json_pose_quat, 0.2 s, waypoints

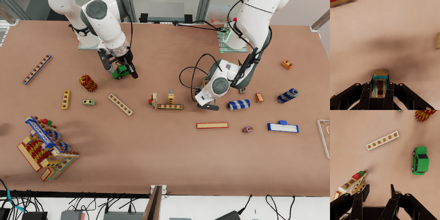R 399 -143 234, 3 14 -99, -88 -47 -9, 57. L 435 272 19, -26 5 -96, -17 -99 0, 32. Camera 839 24 935, -32 0 -95, -1 100 0
{"right": {"position": [0.399, -0.143, 0.234], "rotation": [0.066, -0.856, 0.512, 0.025], "gripper": 0.057}, "left": {"position": [0.435, 0.272, 0.019], "rotation": [0.013, -0.987, 0.082, 0.135], "gripper": 0.032}}

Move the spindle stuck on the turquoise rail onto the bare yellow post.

{"right": {"position": [0.388, -0.115, 0.236], "rotation": [0.110, -0.907, 0.407, -0.002]}, "left": {"gripper": 0.000}}
